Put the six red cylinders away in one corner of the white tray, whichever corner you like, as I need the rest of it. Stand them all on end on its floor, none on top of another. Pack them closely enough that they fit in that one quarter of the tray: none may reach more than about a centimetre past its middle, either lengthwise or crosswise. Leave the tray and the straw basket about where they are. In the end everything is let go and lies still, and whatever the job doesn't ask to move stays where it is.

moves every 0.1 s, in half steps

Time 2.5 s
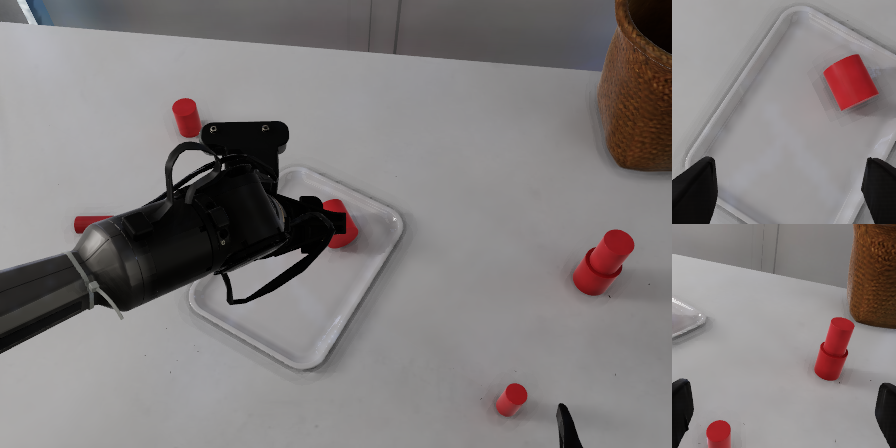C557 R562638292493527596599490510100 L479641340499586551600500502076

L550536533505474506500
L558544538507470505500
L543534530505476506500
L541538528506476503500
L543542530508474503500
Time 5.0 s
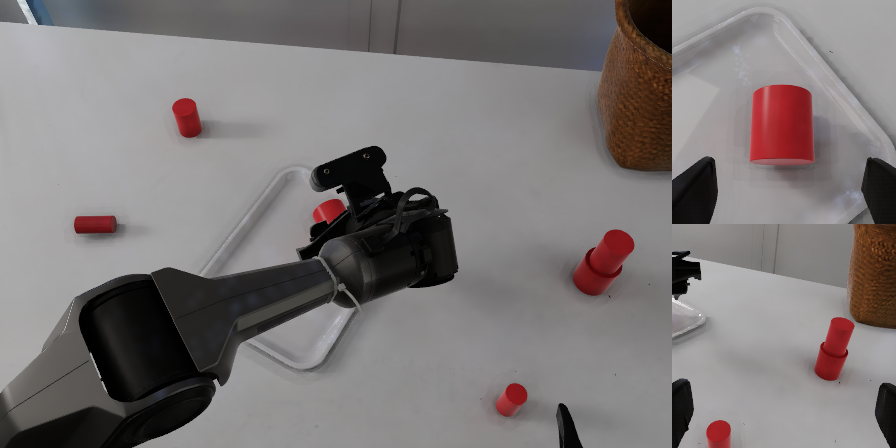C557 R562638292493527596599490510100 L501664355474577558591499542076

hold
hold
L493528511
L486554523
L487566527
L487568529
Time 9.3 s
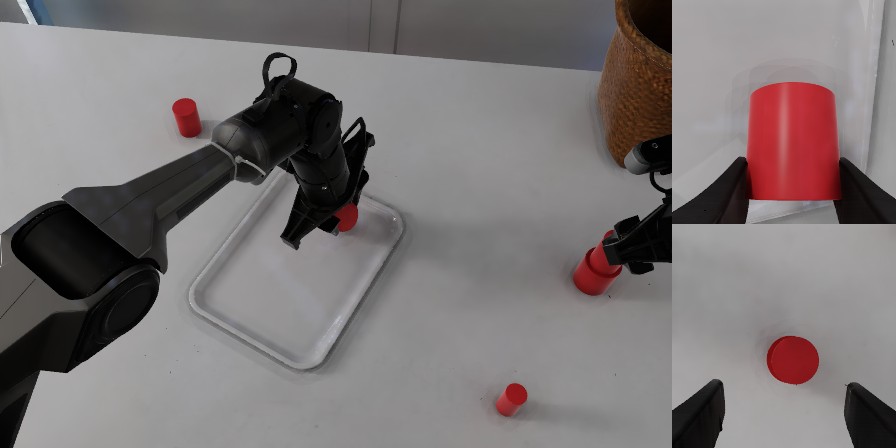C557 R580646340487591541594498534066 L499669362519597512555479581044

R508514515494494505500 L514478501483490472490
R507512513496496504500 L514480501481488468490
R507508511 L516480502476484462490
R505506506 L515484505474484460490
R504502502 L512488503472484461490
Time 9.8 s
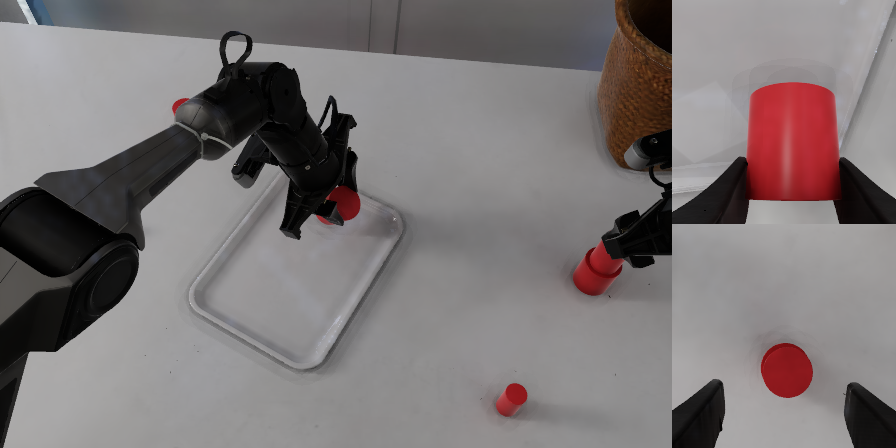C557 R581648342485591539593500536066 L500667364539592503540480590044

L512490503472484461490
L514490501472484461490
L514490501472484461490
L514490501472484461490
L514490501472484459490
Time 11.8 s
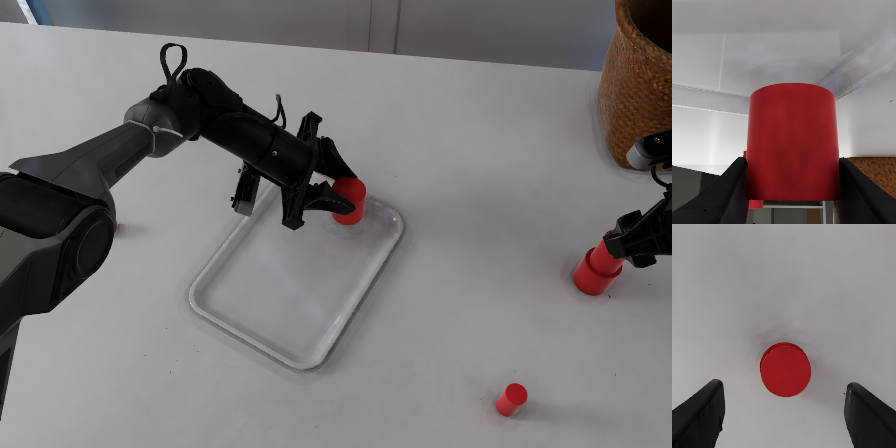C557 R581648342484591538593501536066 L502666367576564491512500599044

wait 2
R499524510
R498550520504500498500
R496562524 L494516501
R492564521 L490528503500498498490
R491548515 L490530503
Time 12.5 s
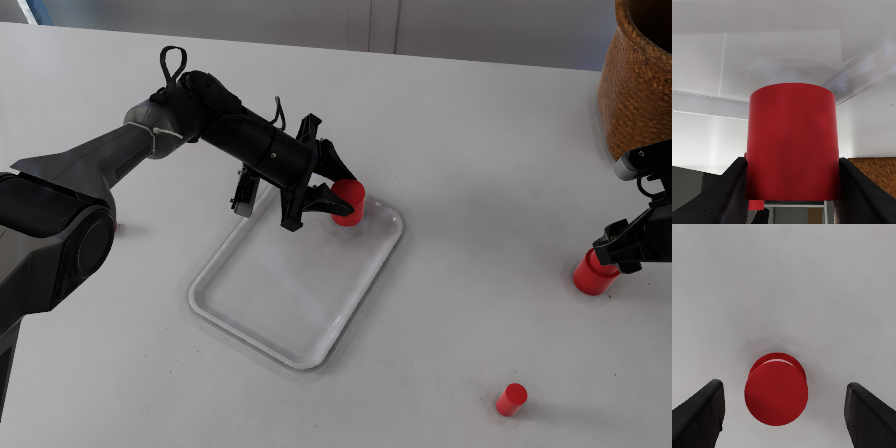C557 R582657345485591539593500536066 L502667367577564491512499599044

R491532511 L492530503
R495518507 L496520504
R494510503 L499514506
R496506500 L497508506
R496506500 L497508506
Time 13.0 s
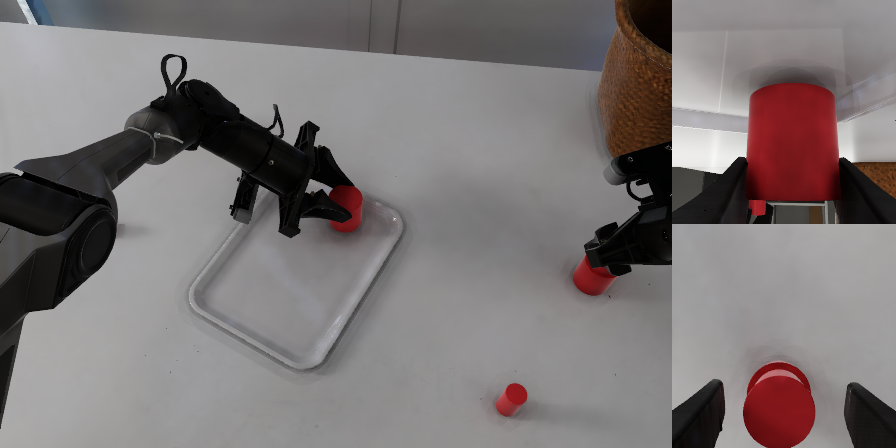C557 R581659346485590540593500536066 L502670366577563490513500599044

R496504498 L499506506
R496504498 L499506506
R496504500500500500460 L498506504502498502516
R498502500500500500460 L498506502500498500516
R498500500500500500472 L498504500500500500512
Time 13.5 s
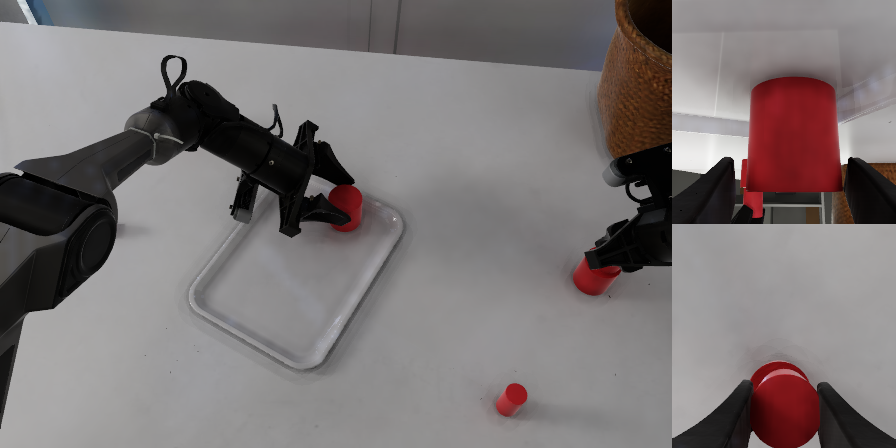C557 R581660346485590540593500536034 L501670367577563492511499599058

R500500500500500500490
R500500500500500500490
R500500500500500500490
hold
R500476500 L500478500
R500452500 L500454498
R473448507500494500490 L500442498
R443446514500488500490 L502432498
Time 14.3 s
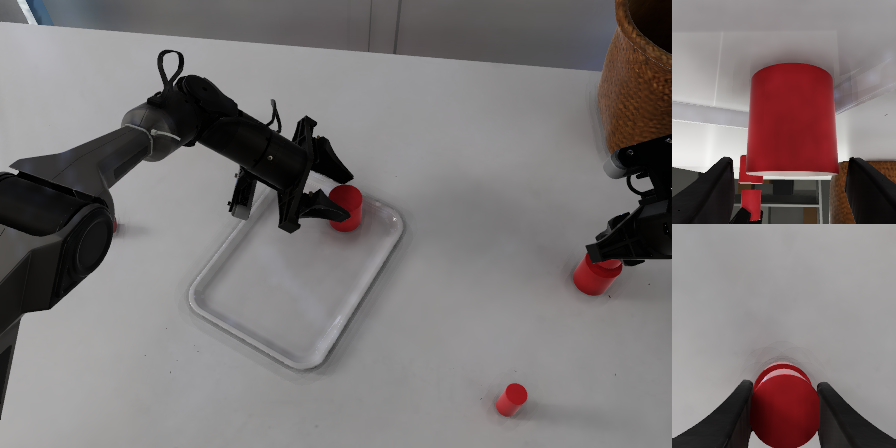C557 R579656346484591539593500538034 L501667367577564492510500599059

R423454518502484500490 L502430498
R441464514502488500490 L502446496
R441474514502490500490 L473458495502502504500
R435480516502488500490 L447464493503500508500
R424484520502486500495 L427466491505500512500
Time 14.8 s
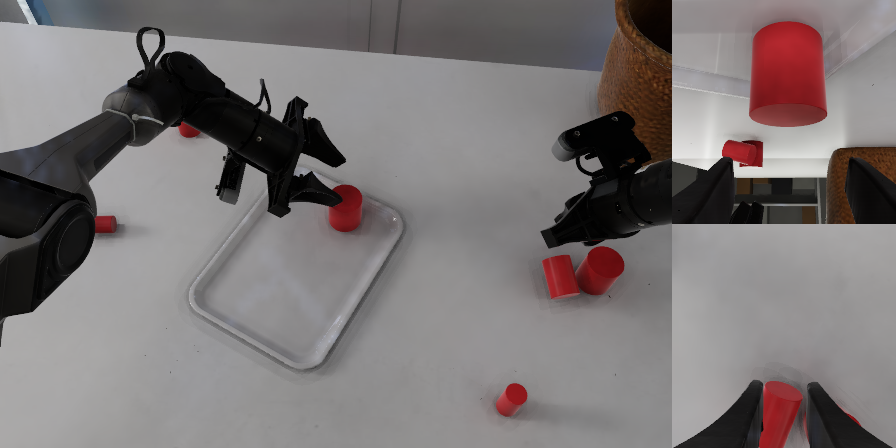C557 R564652350480590538588500547024 L497660368576565494509499600059

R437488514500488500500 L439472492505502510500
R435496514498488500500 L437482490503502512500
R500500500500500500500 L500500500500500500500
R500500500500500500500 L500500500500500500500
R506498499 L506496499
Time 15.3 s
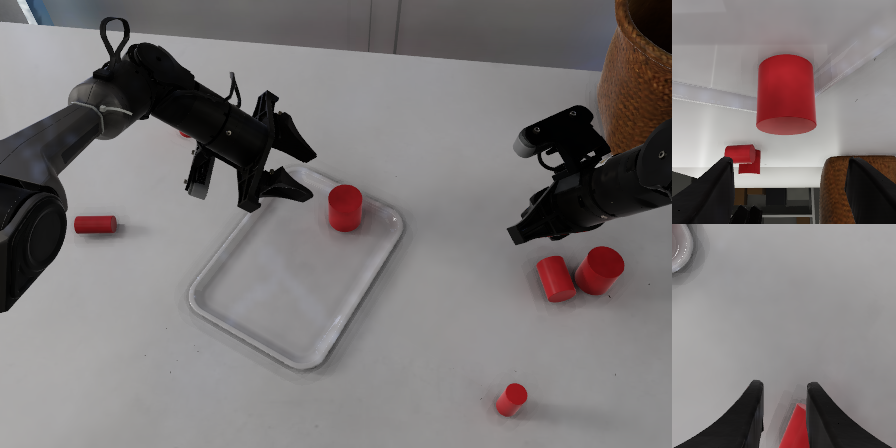C557 R557653351478591536586500551024 L489658368573568495508498600059

R500494502 L502494500
R500494502 L504494500
R500494502 L504494500
R504494496510506495506 L476496496502500504500
R509496489517510492506 L445496495501498508500
R515496484523514488500 L419498494501498512500
R513490491517510490500 L433494497503498510500
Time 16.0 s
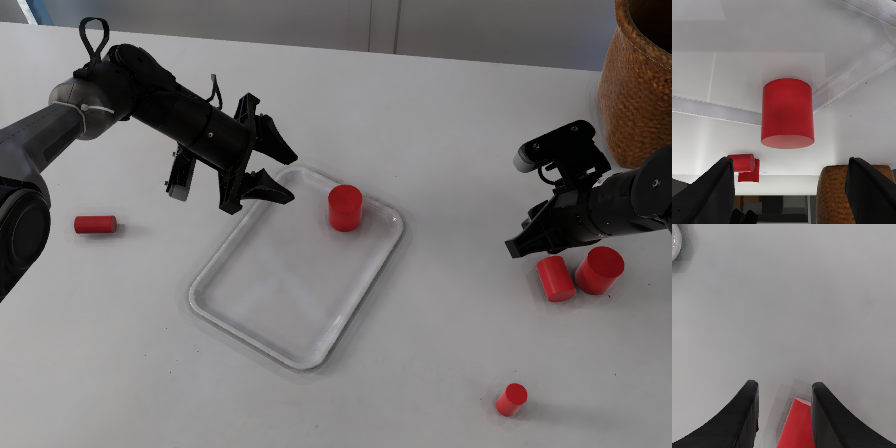C557 R558654349483589543588494547029 L481659368571571497505499600059

R513490491519512492506 L433492493501500510500
R515492486523512492506 L430494487501502512500
R516494482527514489500 L416494484499502514500
R513492491521510492500 L437494488501502510500
R513492493521508494506 L437494488501502510500
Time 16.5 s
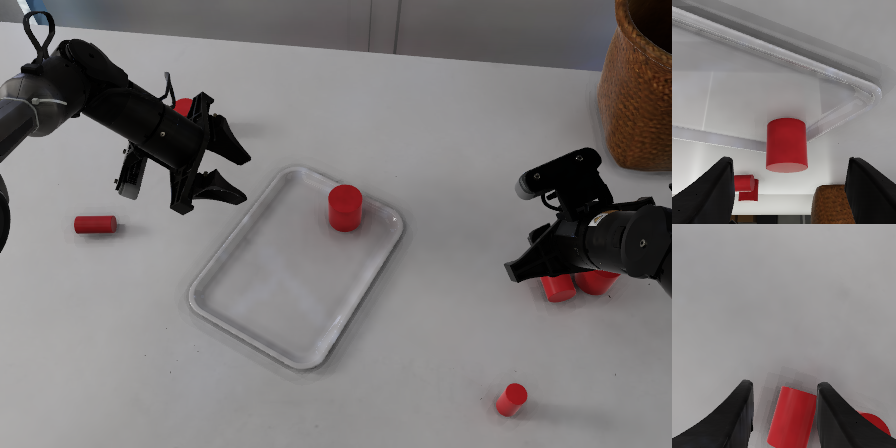C557 R560655345492583555590483540036 L467660368566575499504499600059

R513494489525508493506 L430496485499500510500
R516498482529510493500 L416498484499500512500
R511494489524510496500 L436496486499500510500
R513496491524508496506 L437496488499502510495
R513496489528508497506 L430496487499502512495
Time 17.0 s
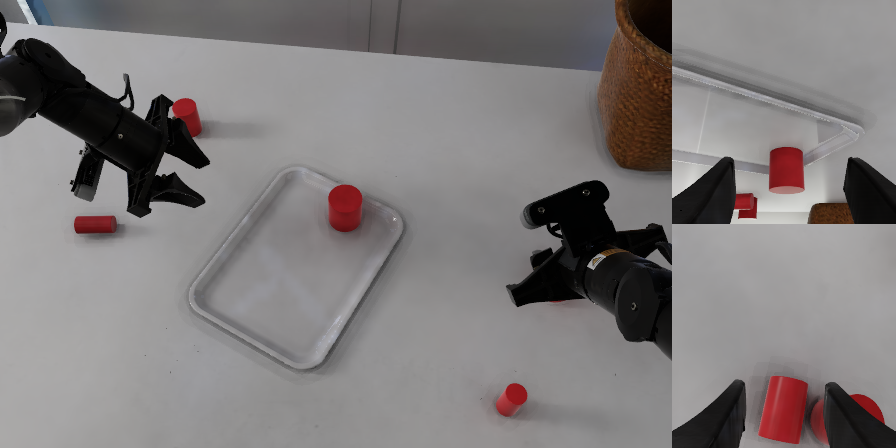C557 R563657341498575566592475531044 L454660367561579500502499600056

R514502482532508497500 L418498484499502512500
R511496489524506498500 L436498486499500510500
R511498489526506499500 L436498486499500510500
R513500487528506503500 L430498485499500512500
R514506481533508505500 L416500484499502514500
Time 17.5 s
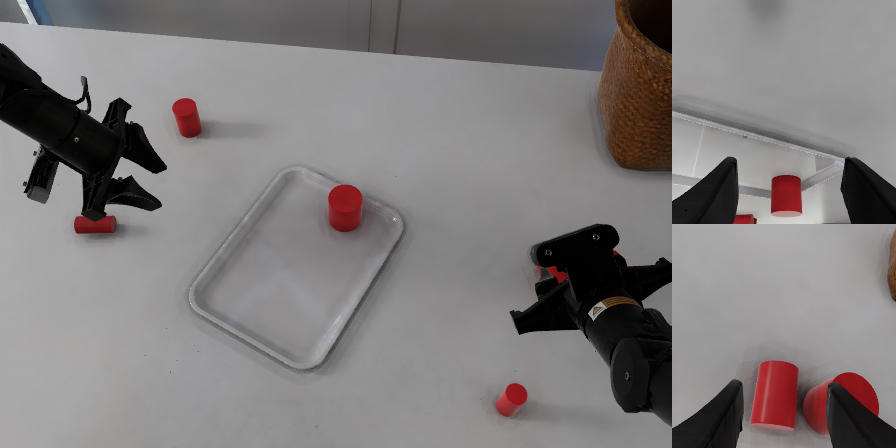C557 R565660338502565576592469523045 L441661366556583501500499600055

R507504487524504504500 L436498486499502510500
R511512487521504508500 L436500486499502510500
R512518483521506514500 L430500485499500510500
R514524479522506516500 L422500486499500512500
R511516485519504514500 L436498486499500510500
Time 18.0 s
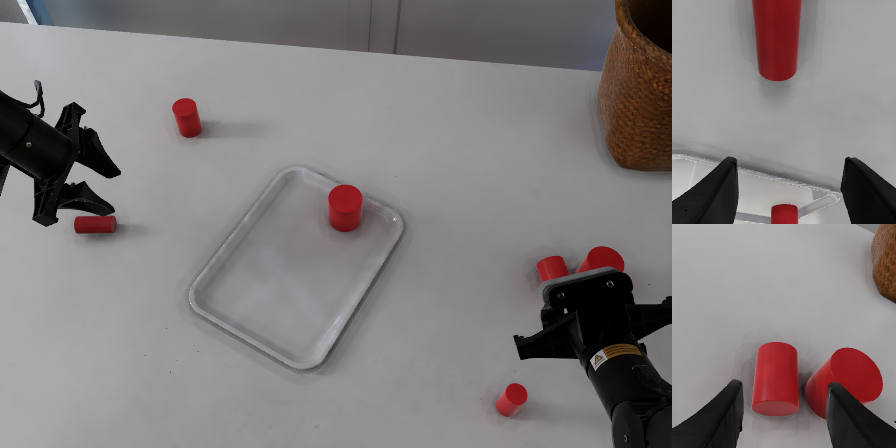C557 R567664333502553585595471515045 L426663365550587502498499600055

R506504495513502509500 L446498487499502510500
R502496502507502505500 L457498490499502508500
L459498490499502508500
L461496492499502506500
L467496493
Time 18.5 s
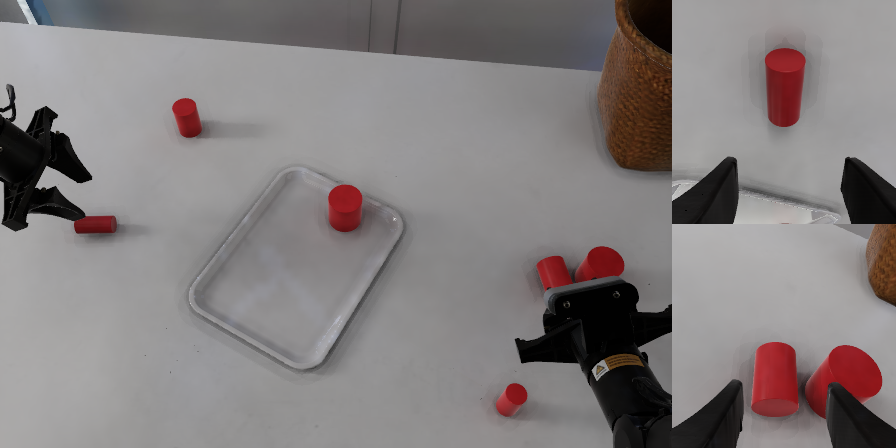C557 R567664333501548587596474513045 L416664364545589502497499600055

L473496495498502504500
L477500494
L479502494498502504500
L479502494
L479502494496502504500
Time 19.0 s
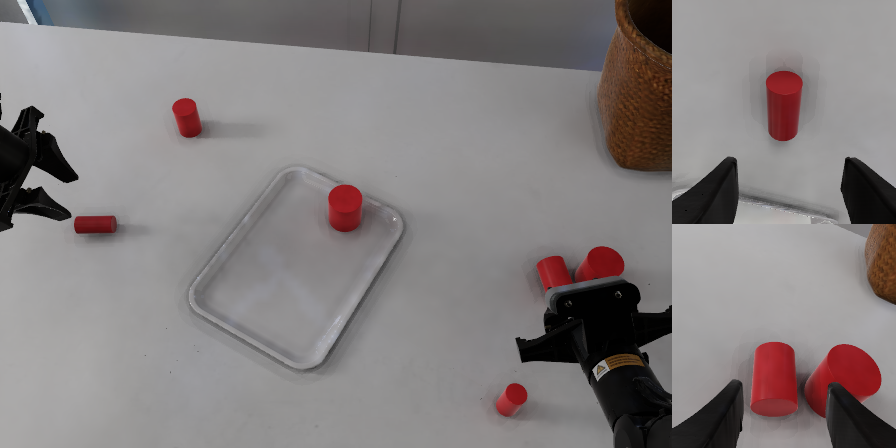C557 R568664333501548587596475512045 L412664363543590503497498600055

L483502494
L489500495
L495500494
L497500494
L497500494
L497500494
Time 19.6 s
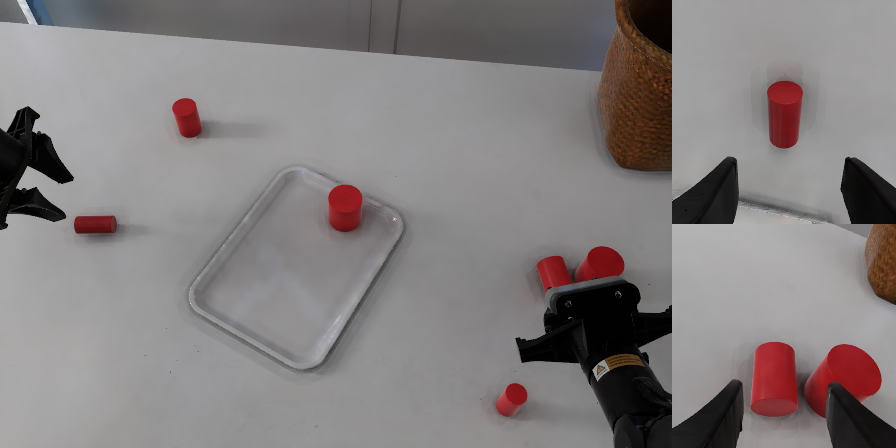C557 R568664333501548587596475513046 L411664363542591502498499600055

L498500496
hold
hold
hold
hold
L506530501
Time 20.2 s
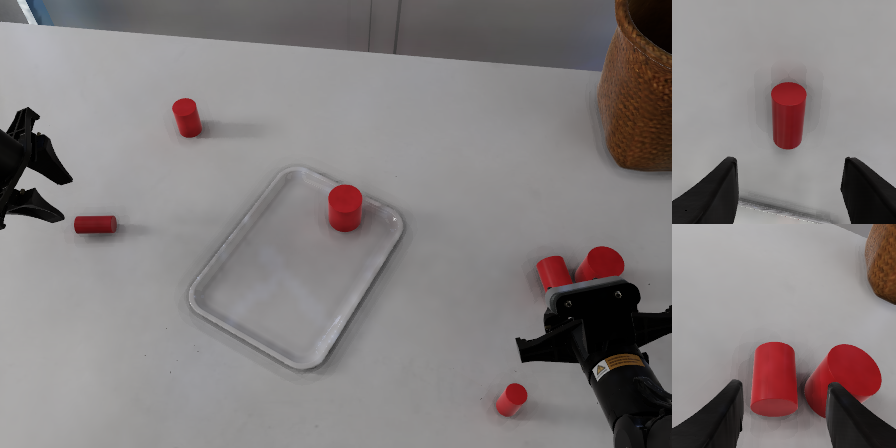C557 R568664333501548587596475513046 L410664363542591501499500600055

L510558503502498500500
L510560503
L515560507
L517554510
L519542506
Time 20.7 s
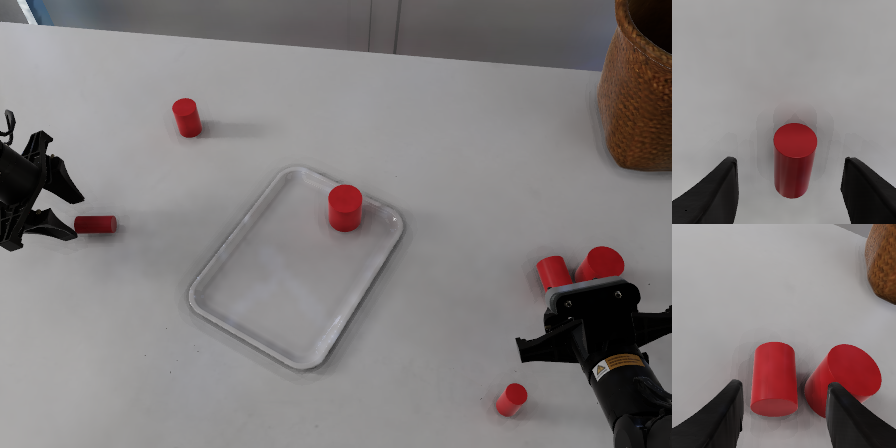C557 R568664333501548587596475513046 L411675362542591501497501600055

L517532506
L511518505
L509510505
L507506505
L507504505
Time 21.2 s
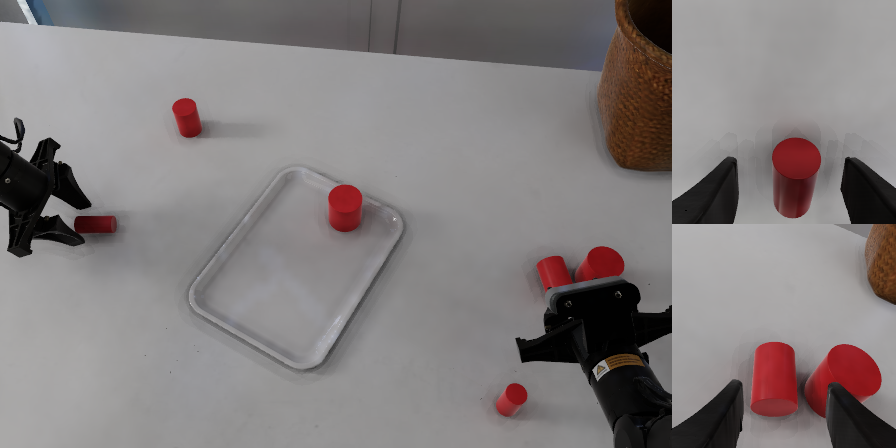C557 R568664333501548587596475513046 L412677362542591501497500600055

L507504505
L506504503
L504502502500500500460
L502502500500500500460
L500500500500500500471
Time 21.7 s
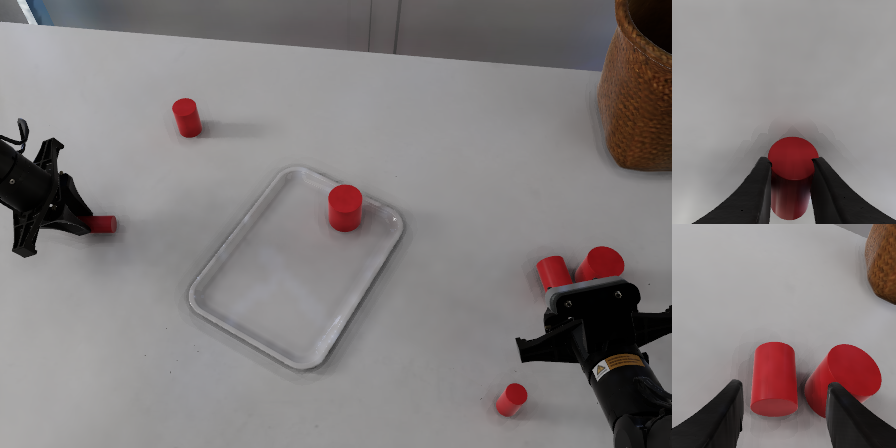C557 R568664333501548587596475513046 L413678363542591502497499600023

L500500500500500500490
L500500500500500500490
L500500500500500500490
R506490501494498484500 L500486500
R513480505487496471500 L500472500
R521470510476494462506 L502456500511506509490
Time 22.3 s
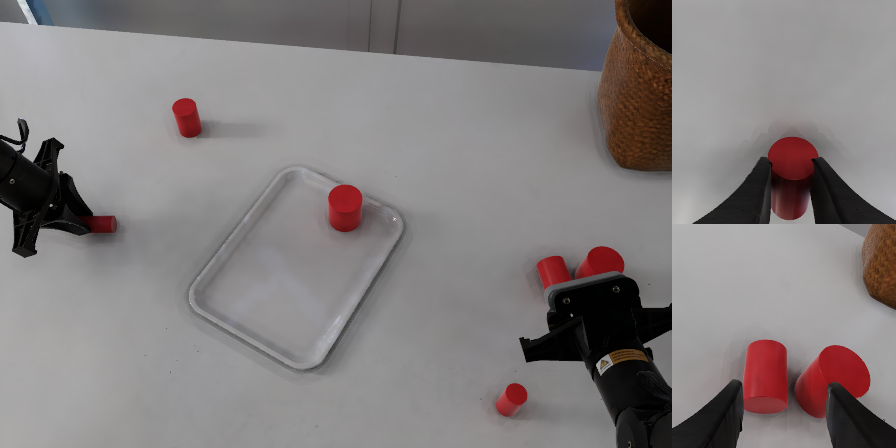C557 R569664333504550586594469514046 L413678363542591502497499600023

R525464514470496463506 L506442501522514518490
R530466515461494474505 L514436501531522525490
R532470515454492484500 L518442502535526529490
R532478515452486499500 L524452504535528531490
R532484515453482509500 L528456503533530531490
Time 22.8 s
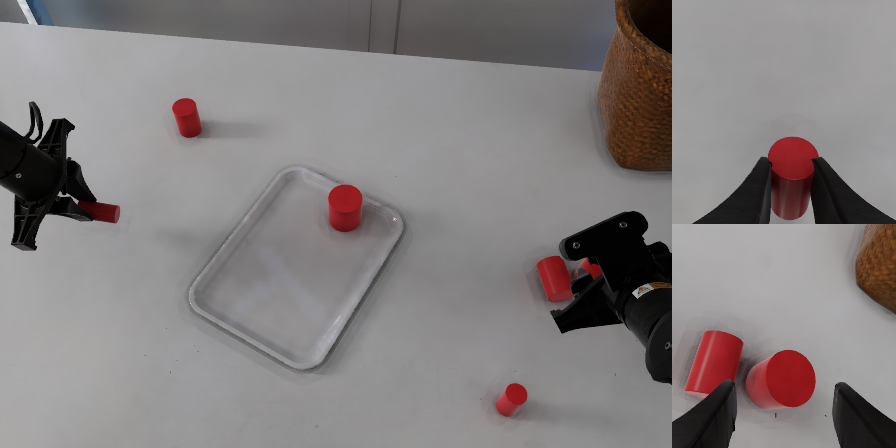C557 R577656338510571569586459530053 L418667362529595514514482597023

R529494511460478520500 L532460503533532529490
R523506512465474528500 L535460505533534527490
R513516511471470535500 L537464504533536527490
R507520509476470539500 L539466504533536527490
R501516506483472534500 L541468504533536527490
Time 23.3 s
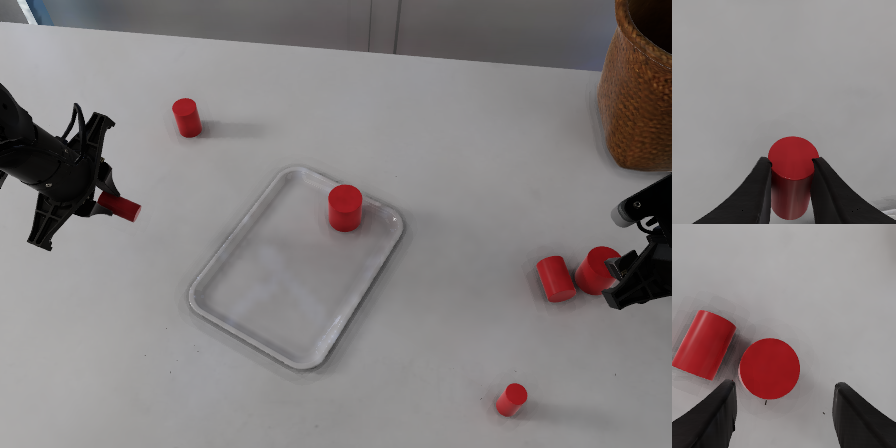C557 R584658341486584552586484549053 L427662361518595527540468586023

R494512505491476531500 L541468506535536525490
R492508503496482524500 L543470506534536523490
R490504503498484520500 L545470508534538523490
R488500503500488516500 L545472508534538523490
R488498503499490514500 L547472507534538523490
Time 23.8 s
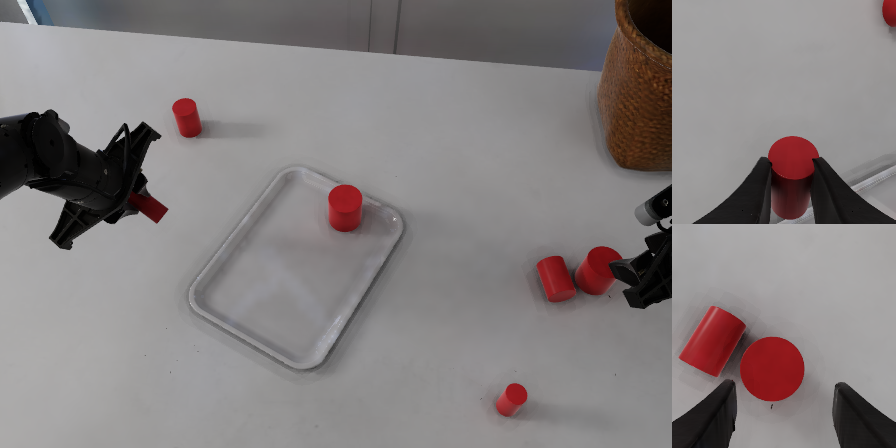C557 R585660342472583548582495556053 L436659361514591540562461568023

R490496503499494510500 L549472507534538523490
R490496501501496508500 L551472507534540521490
R488494501501496506500 L551472507534540521490
R488494501501496506500 L553472507534540519490
R488496499501496506500 L555472507536540519490
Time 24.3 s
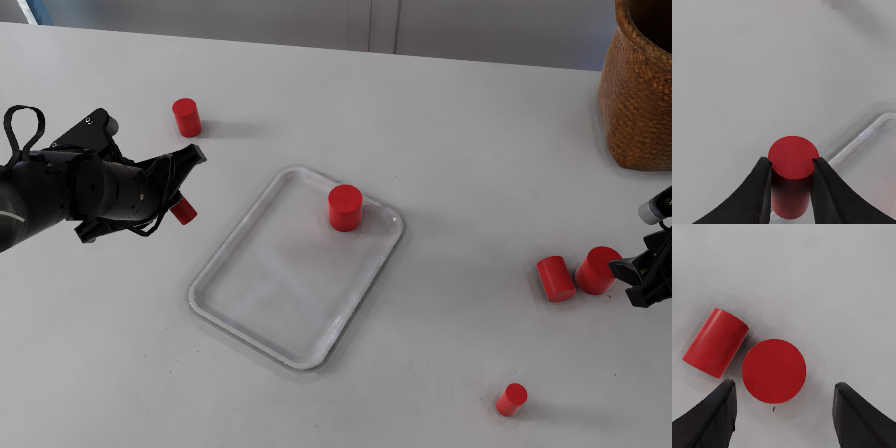C557 R585660342469582547582498558053 L448658360516583554584460538023

R490496501 L557474508536540519490
R494498501 L559474508536540517490
L561474506536540517490
L563474506536542517490
L565476506538540516490
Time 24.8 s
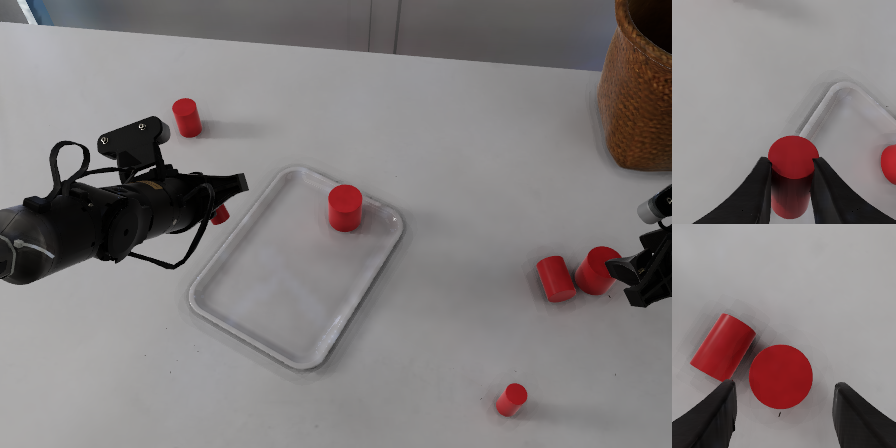C557 R584660342467582547581499559053 L459656360523573564594466505023

L565478506538540514490
L567482505538540514490
L567488503536538515490
L569492503536538515490
L570494501535538513490
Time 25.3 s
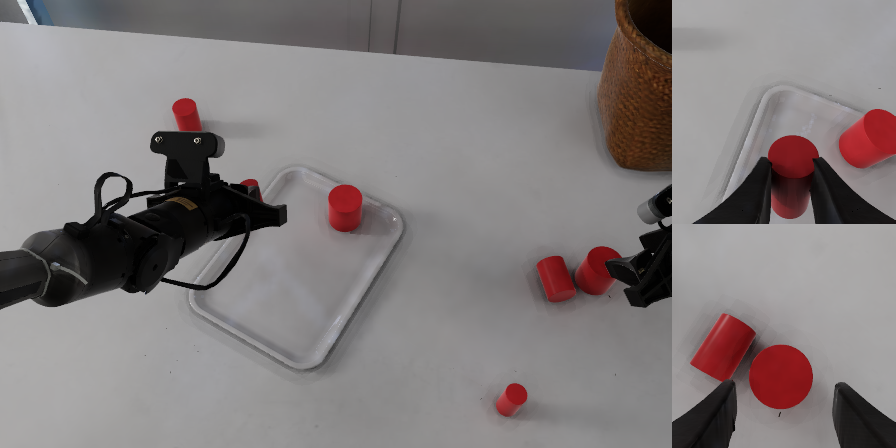C557 R584660342467582547581499559053 L471655360534562571594476475023

L572494501535538511490
L570496501535536511490
L564496500531534509490
L554496501527528505490
L544496500522524504490
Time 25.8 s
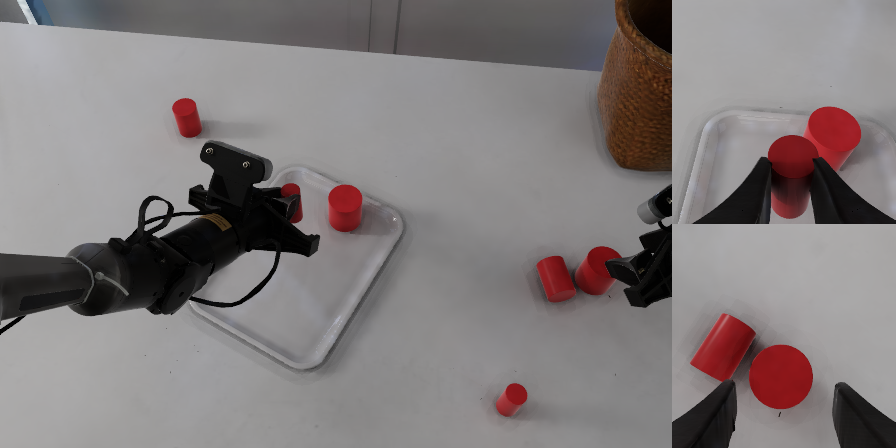C557 R584660342467582547581499559053 L484657360547551572587490451023

L538494500520520502490
L532492501516516502490
L528492501514514501490
L526492503514512501490
L528490503514512499490
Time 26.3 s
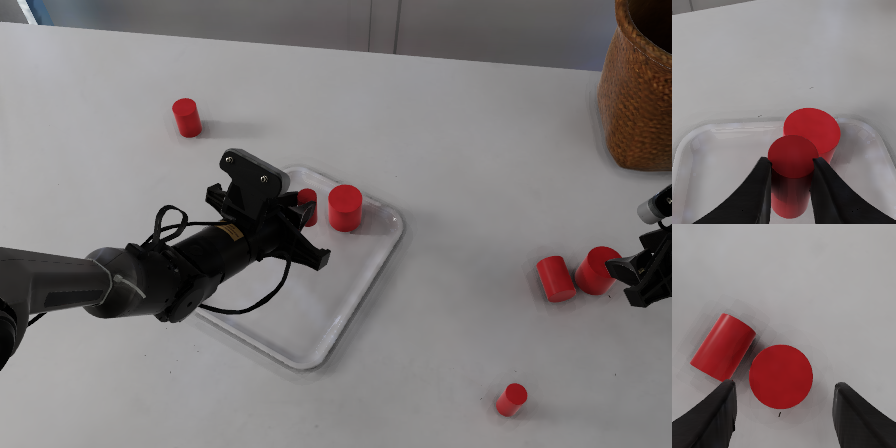C557 R584660342467582547581499559053 L489659359553546571581497441023

L528490503514512499490
L524486504512510499490
L519484504510508497490
L515484505508504497490
L511484507506504497490
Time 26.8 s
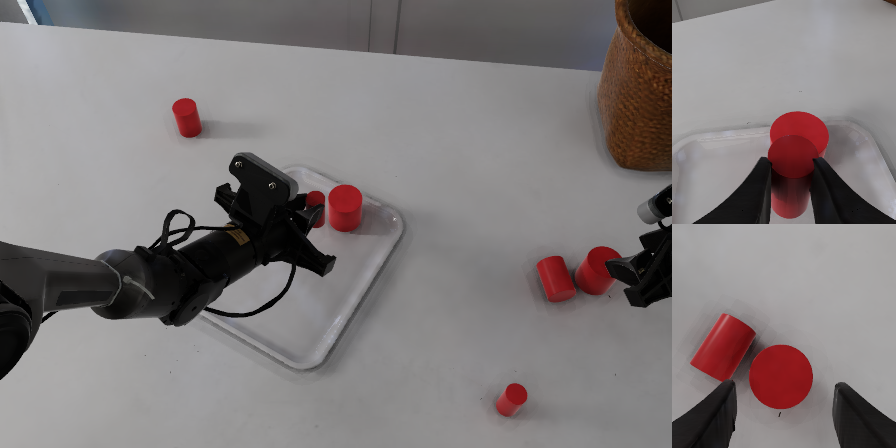C557 R584660342467582547581499559053 L491659359556544570579500438023

L511484507506502497490
L509484507504502498490
L507488505
L504492502
L502496500
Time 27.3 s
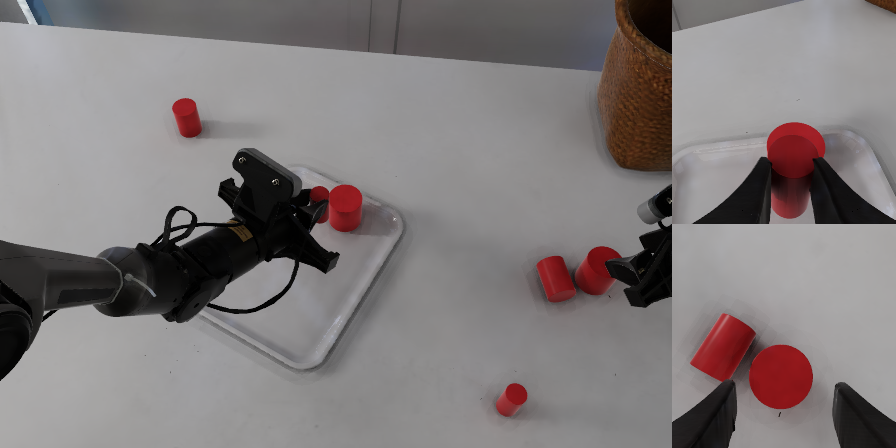C557 R584660342467582547581499559053 L492658360557543570578500437023

hold
hold
L502518500502500498490
L502540500504500496490
L502552502
L500558500
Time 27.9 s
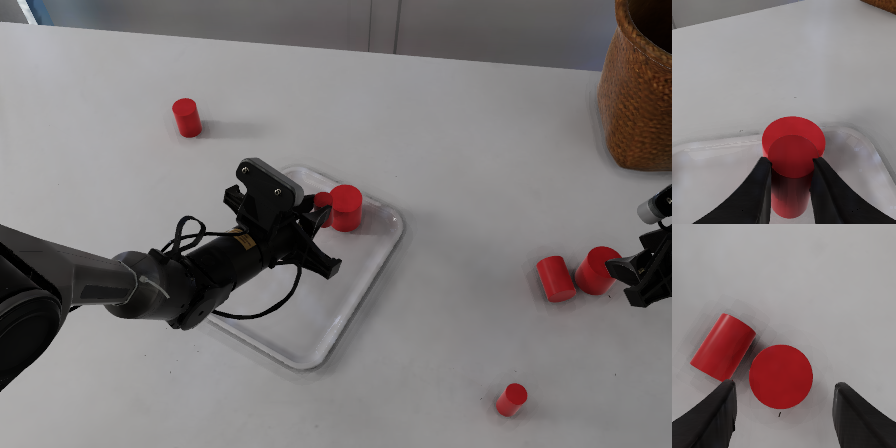C557 R584660342467582547581499559053 L493662360558540571577500436023

R495528509 L500550500
R488554517 L500540502
R484566522 L498528502
R484566522 L498520502
R487548513 L498514502
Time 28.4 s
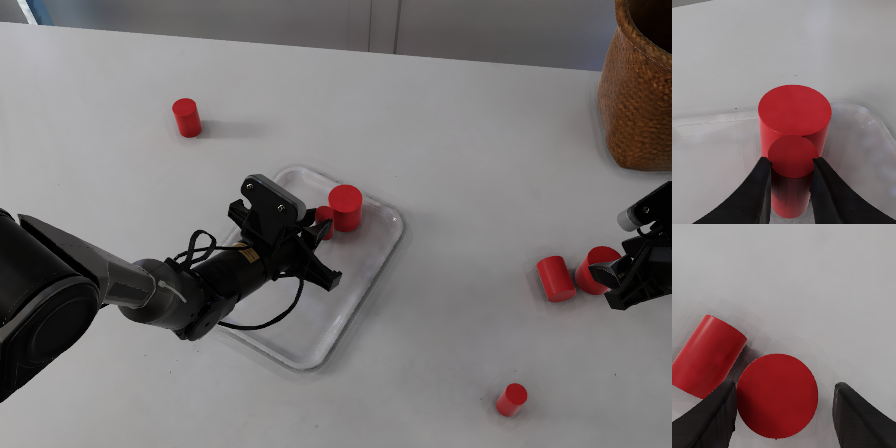C557 R582669345466581547581500559053 L494669360558541570577500436023

R491534507 L498512502
R494518503 L498508502
R496512500 L498504502
R496508498
R496506496
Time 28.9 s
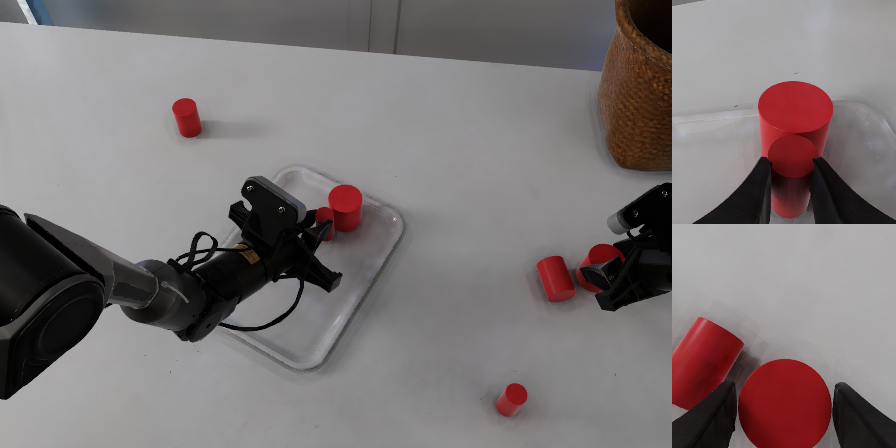C557 R581672346466581548581499559053 L494670360558540571577500436023

R496506496 L498504500
R496506496
R498504496498500498480 L498502500498498500514
R498502498498500498480 L498502500498500500514
R498500498498500500489 L500502500498500500511
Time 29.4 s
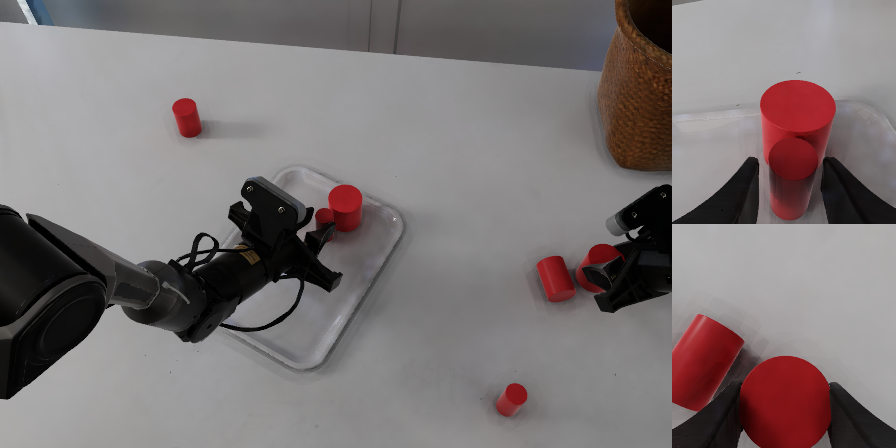C557 R581672346467582547581499558044 L493670360558540571578500437035

R500500498498500500490
R500500498498500498490
R498500500
R500500500
R500486500 L500478498
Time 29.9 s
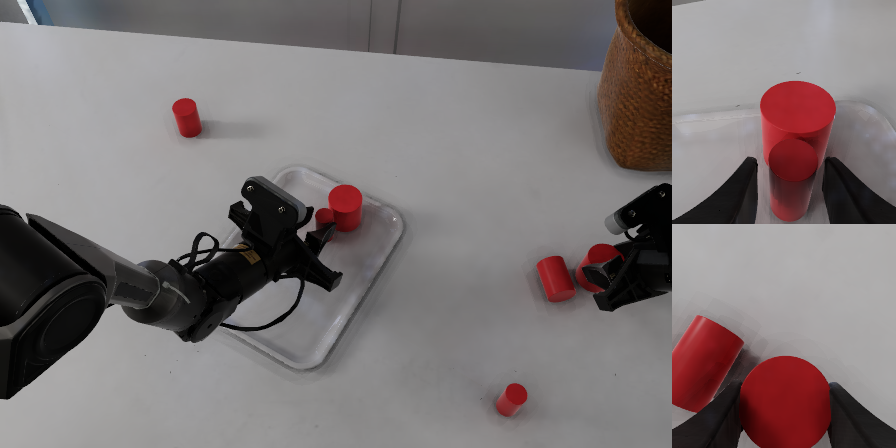C557 R581672346468582547582499558044 L493670360557541571578500437036

R500472500 L500456498
R486430501506506495490 L500434498
R473388507511512493490 L502422500
R441376514513512493490 L478416518503494512500
R415388514511508493490 L454410539504486524500
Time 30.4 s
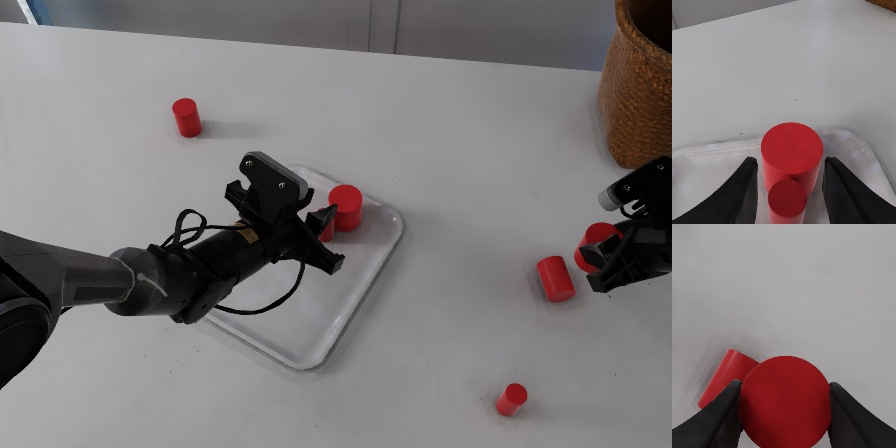C557 R574658346472582549583495556044 L493658361556543571578503437036

R409424515508504495490 L437430550499482528508
R413446517506504497490 L429452555495480527508
R420458520 L429472553490482525500
R452464519506504499490 L447484535492488517500
R450468519506504501490 L447486535489490515508
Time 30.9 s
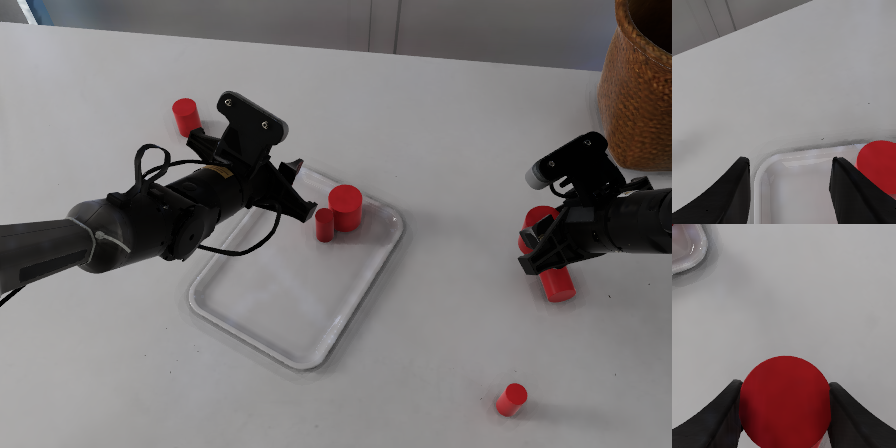C557 R557652347474584548582494556044 L481650371540554574583514445045

R440470520506502501490 L444486542487488515508
R424472524506502501490 L433486551484486518505
R444474520506502501490 L449490537487490513500
R444480520504504502490 L447502537485492514508
R438488522502504504490 L444510540481494514508
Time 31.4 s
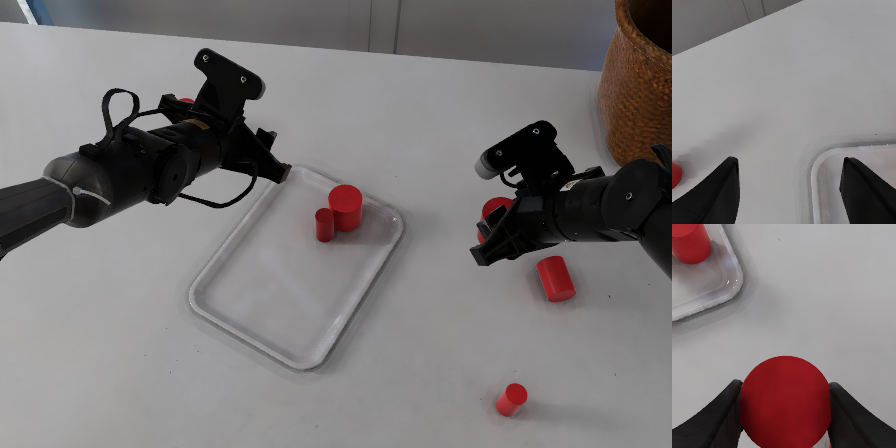C557 R543650348473584547582494557044 L471647380529563572585518450055

R426492525502506504490 L432512549475494515500
R444494520504504504490 L449510535481494510500
R442496520504504504490 L449512533480496506508
R436498522504504504490 L445516538479498506508
R422498526503506506490 L436518547475502507500
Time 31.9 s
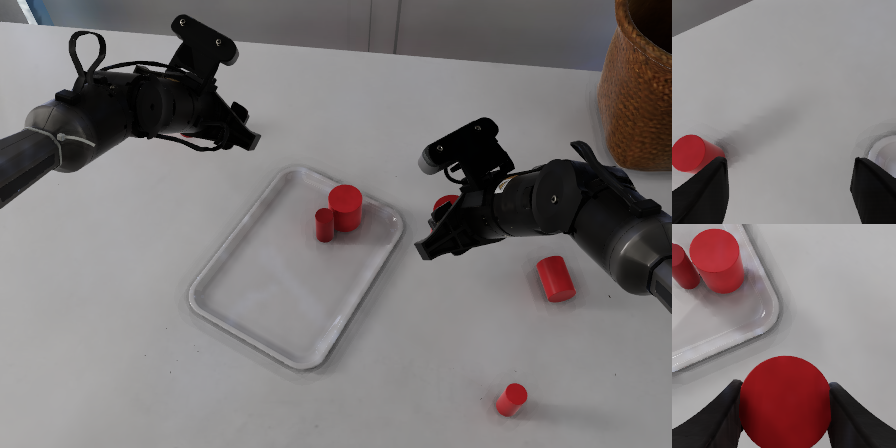C557 R530652350473584546583496556044 L460649389523574563585517450065

R442496522505506506490 L451514533480500504500
R442498522505506506490 L453520531480504502500
R434500523505506506490 L449524535478506500500
R426502525505508508490 L446526540478508498500
R440500522505506508490 L453520529482506498500
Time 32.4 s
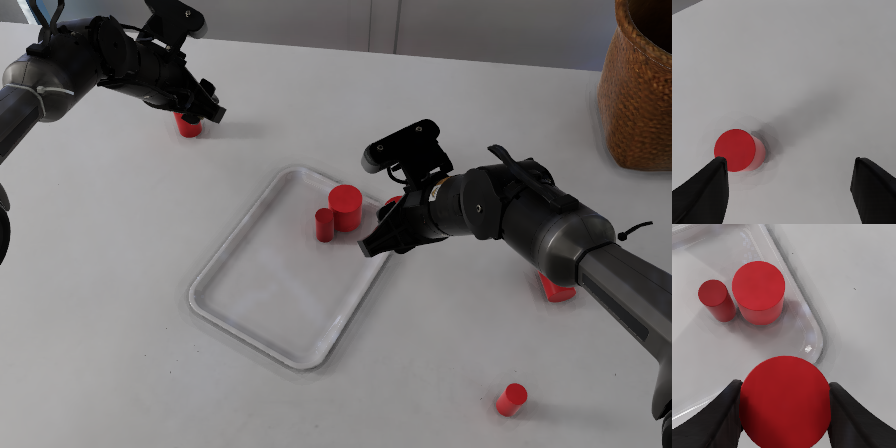C557 R516655351473585546584498554044 L449652398523582552583511446065

R450500521505506508490 L462522522486508497500
R458498520507506505490 L472522519487510495500
R460496520507506505490 L476520518489510495500
R464494520507506505490 L477518514489510495500
R470494517507504505490 L481514510492508497500
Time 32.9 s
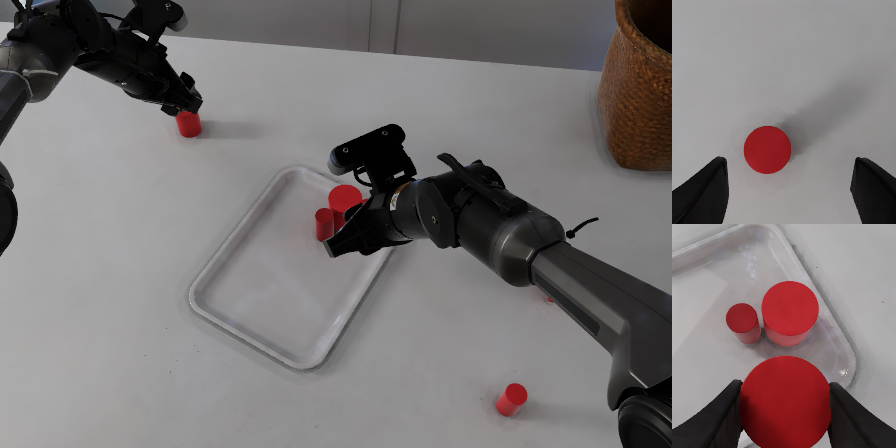C557 R508657352473584547586499552044 L444656403528585545580505441065

R474492517505504506490 L485512508494506497500
R477492516505502506490 L486510505494504497500
R480490518505502506490 L489510507494504497500
R479490516507502505490 L488510505494504497500
R479490514507504505490 L488510505494506497500
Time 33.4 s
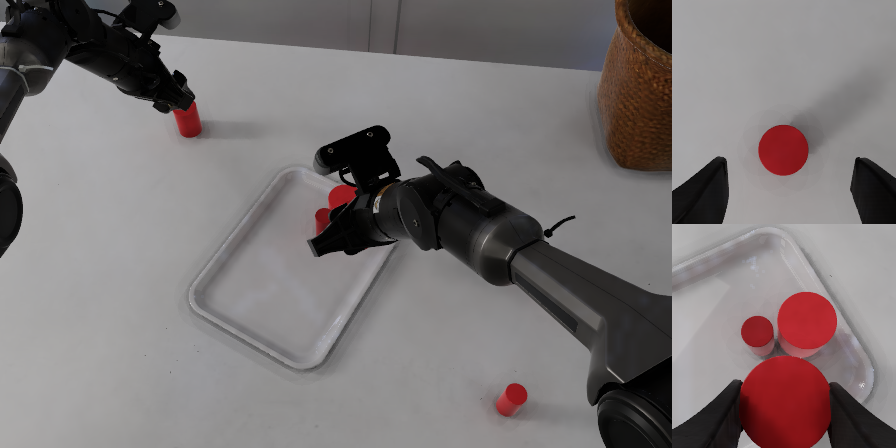C557 R504659353473584547586500550044 L441658405530586541579502438065

R485490516507502505490 L490506503496504496500
R489488515506502503490 L494504499
R491486515506500503490
R493484515504502504490
R495484515504502504490
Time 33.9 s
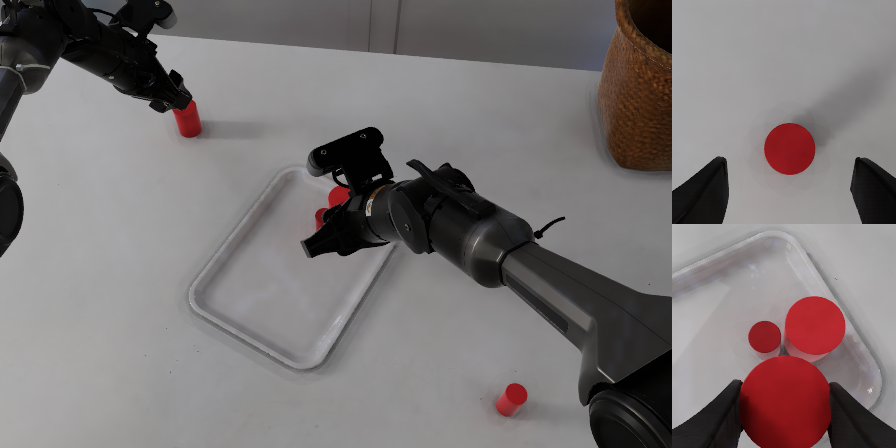C557 R502659354472583548586500550044 L440659405531586540578501437065

R495486513504502504490
R499490508
R499494506
R500494504
R500496504
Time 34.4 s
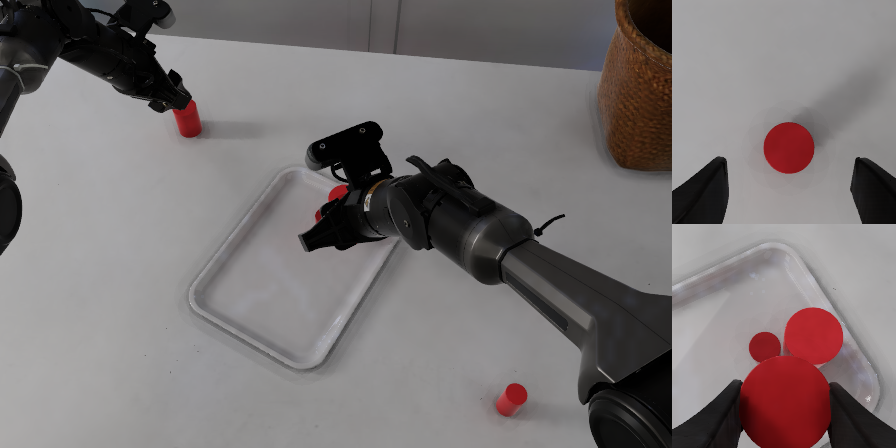C557 R502658355472582549587500550044 L440659405532586540578500437065

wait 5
R504502498
R508506495502500498490
R506516495
R505526493
R503530494
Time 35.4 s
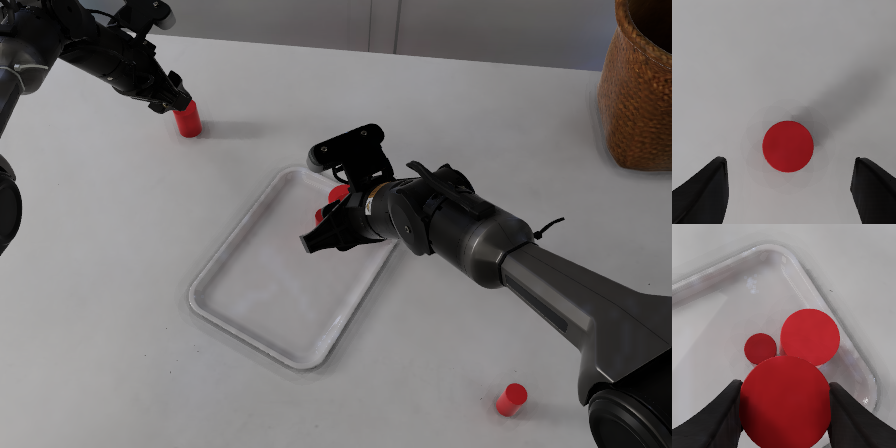C557 R502659355472581551587499550044 L440659405532586540578500437065

R501536494
R499548494
R500556496
R498552496 L507526511
R496546496 L514554521
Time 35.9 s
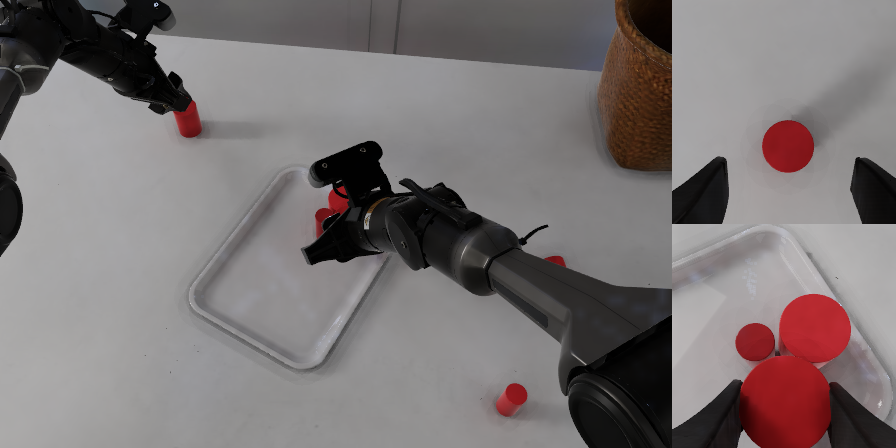C557 R502666356472581551587499549044 L440661405532586539578499437065

R498534496 L516566524
R497526494 L519564526
R497522492 L516540523
R499520490 L516520521508500501500
R499516490 L512504517508500501500
